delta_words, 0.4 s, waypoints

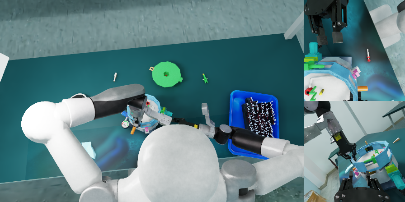R 79 1082 302, -97 -1 24, 19 57 80, 34. L -76 1094 304, 1 99 -11, -36 -10 -93, 11. Camera 1260, -1 93 36, 100 1 0

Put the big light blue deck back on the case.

R left 1 tipaway 0 open 1 L down 8 near 2 tipaway 3 close 11
